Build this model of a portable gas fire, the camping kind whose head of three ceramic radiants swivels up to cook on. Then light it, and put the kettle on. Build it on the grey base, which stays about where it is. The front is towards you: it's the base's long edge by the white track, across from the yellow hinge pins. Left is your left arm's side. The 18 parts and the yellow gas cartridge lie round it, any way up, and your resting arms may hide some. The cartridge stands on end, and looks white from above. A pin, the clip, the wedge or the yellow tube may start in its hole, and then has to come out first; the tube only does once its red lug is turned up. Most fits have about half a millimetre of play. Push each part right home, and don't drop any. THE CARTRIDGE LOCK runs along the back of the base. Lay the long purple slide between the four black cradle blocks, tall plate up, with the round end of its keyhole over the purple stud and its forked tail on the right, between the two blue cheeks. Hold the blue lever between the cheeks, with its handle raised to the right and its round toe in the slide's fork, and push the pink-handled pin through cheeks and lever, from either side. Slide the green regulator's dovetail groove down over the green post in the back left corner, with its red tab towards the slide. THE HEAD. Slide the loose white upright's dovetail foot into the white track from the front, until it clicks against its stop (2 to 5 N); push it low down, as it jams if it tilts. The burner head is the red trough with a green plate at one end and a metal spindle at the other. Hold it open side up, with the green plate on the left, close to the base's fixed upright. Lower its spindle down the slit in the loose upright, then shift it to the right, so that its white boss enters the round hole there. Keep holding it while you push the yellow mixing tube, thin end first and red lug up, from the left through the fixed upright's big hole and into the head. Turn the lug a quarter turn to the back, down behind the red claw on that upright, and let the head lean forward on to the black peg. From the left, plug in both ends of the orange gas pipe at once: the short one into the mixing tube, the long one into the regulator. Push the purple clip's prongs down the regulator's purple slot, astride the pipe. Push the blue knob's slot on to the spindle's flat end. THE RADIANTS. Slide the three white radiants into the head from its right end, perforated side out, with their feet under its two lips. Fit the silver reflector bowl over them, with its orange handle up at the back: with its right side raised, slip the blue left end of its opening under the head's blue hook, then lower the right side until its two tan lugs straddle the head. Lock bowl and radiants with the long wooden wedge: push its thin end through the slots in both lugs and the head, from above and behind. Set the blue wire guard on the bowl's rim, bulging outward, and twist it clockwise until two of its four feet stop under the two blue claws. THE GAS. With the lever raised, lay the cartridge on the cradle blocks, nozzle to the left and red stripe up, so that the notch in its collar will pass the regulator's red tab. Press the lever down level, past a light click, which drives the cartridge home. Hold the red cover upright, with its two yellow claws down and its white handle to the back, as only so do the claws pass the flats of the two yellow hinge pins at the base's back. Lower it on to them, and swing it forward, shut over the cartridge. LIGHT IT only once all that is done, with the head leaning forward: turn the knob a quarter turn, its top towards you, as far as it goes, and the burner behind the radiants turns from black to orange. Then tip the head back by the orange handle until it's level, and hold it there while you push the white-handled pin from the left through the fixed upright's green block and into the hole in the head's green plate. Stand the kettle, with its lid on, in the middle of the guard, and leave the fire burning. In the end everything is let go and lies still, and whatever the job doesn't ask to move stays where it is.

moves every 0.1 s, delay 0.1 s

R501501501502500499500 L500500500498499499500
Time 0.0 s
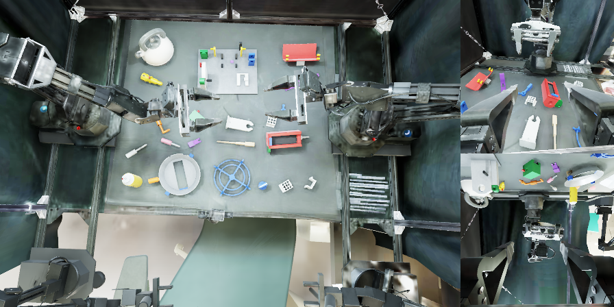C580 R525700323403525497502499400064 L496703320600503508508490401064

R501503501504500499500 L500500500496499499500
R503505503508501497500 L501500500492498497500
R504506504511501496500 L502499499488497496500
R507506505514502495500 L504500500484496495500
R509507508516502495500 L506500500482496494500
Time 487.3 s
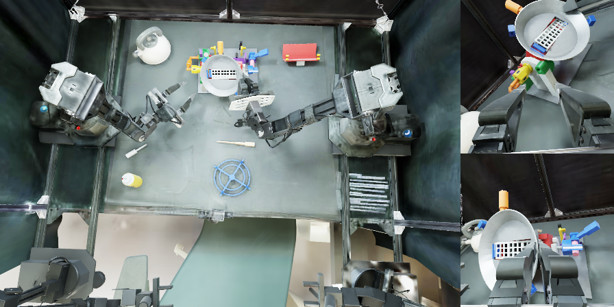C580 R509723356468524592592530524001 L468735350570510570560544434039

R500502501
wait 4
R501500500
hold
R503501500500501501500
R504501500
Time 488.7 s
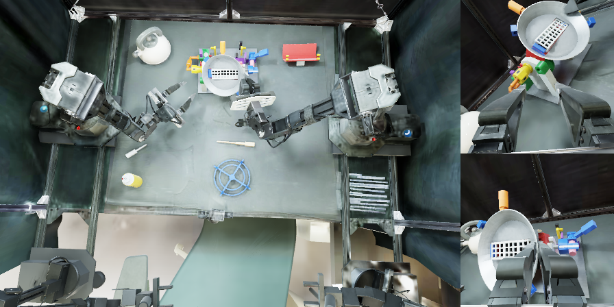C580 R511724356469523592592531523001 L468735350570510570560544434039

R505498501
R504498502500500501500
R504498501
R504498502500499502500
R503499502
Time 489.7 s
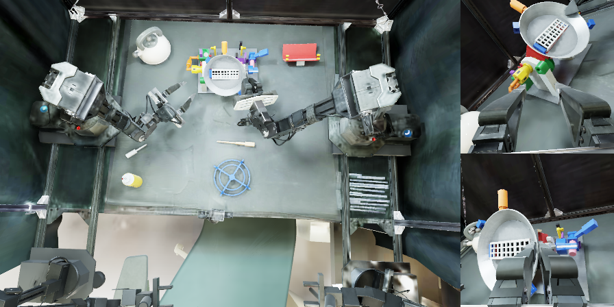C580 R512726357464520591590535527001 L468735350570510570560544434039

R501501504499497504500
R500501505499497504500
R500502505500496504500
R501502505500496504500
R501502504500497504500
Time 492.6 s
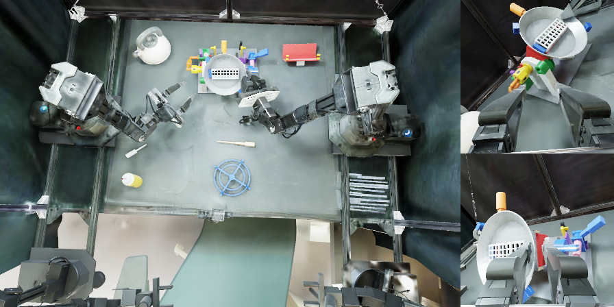C580 R512728360456518588584543534015 L468735350570510570560544434039

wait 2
R502499497 L501500499499501500500
R503498494 L502500497
R509495490 L503500494495504499500
R514491489498500501500 L504499492491505499500
R523482497496502504500 L506500490487507499500
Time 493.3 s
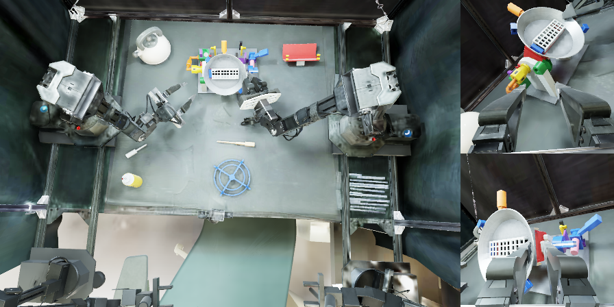C580 R514728358456518588584542534015 L468735349572512568559541431039

R529476505494504506500 L507500489484508499500
R522482507495504504500 L504500493489505500500
R520484515493505505500 L505500492489505500500
R522484523491506506500 L506500491488506500500
R522483526491506506500 L506500491488506500500
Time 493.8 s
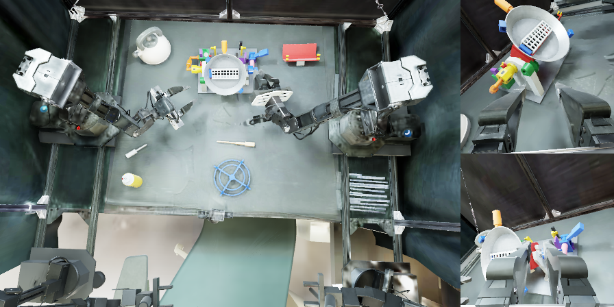C580 R523720359458522588582550527015 L471735345578524558552526419039

R520485529489507507500 L508500489487507501490
R517488531487508509500 L510500485485509502490
R511493533485509510500 L512500482483510503494
R505497531485510510500 L513499480483511503500
R496500526485510511500 L517498478484511504500
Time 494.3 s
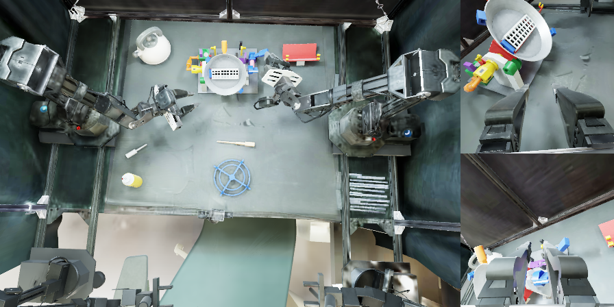C580 R531716370464532588578562510015 L473735340582537544543510410030

R489502523485509512500 L520496476485512504500
R486504519485509512500 L522495474486513505500
R486507517484510512500 L523495474488513506500
R487506513485509511500 L524494474490513507500
R488504510487509510500 L524494474491513508500
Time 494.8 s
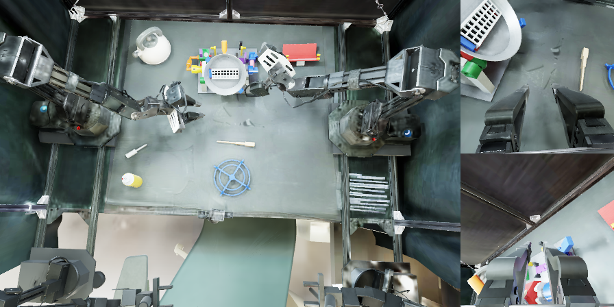C580 R529719379470547583567573483015 L479737329582554517526490404030

R491502507490506508500 L524494475493513509500
R493501505493504506500 L525494476494513510500
R495499505496503504500 L525497476496513511500
R496498504498502503500 L524498476497513512500
R496498504 L524498478499513513500
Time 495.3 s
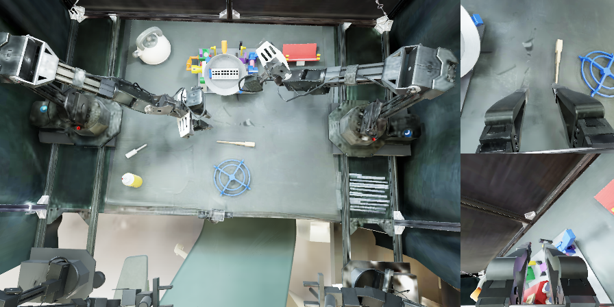C580 R527720380472554579559575470015 L487737318573568495510482402030

R496497504 L524498480502513514500
R496497504 L524498482505514514500
R497498503 L523499482505513514500
R498499502 L523498481506512513500
R499499501 L522499481507511513500
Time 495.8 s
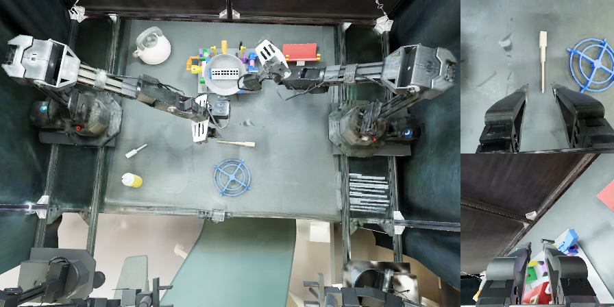C580 R526720381471554579558576469015 L494739311553583486497485401030

L521499483508510514500
L521500486509509514500
L522502490509507512500
L521503492508505509500
L517501494506503505500
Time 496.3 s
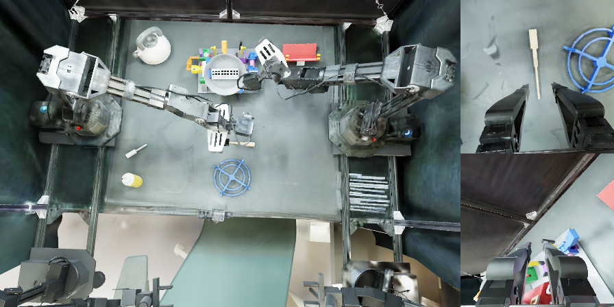C580 R526720381471554579557576469015 L500742306533594491488494401030

L516500497504502502500
L515499498
L514498498501501500500
L513498498
L512497498
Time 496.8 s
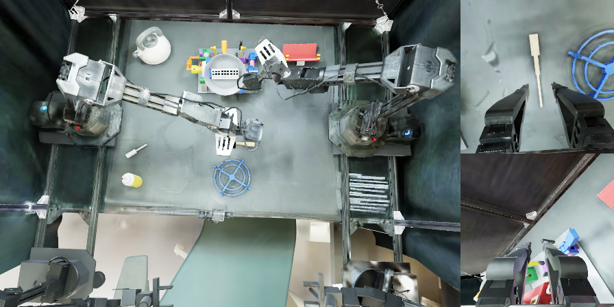C580 R526720381471554579557576469015 L504746306525597496486499401030

L512496500501500498500
L512496502
L510496502
L509494501
L509492500
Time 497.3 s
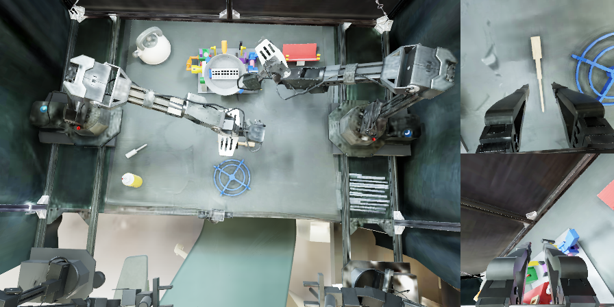C580 R526720381471554579557576469015 L505748306524597497486500401030

L509492499
L509492499
L506493499
L504496500
L502497500
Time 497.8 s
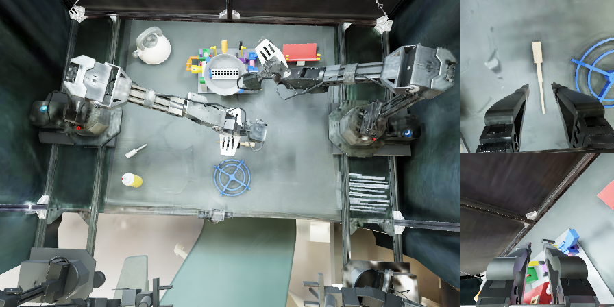C580 R526720381471554579557576469015 L507747306526597497486500401030

hold
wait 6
L501502500500499501500
L501504499499498501500
L502510498499497501500
L503515498499496501500
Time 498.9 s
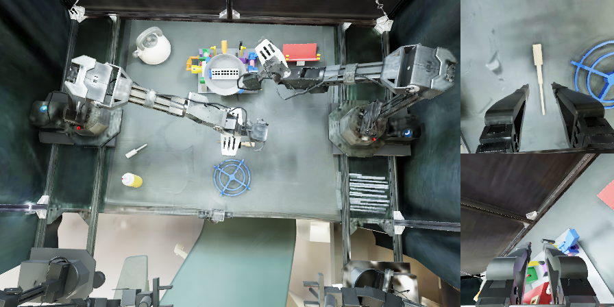C580 R526720381471554579557576469015 L508747306526597497487500401030

L504516498500497501500
L503515498
L503512498
L502510498500499500500
L503508497500499499492
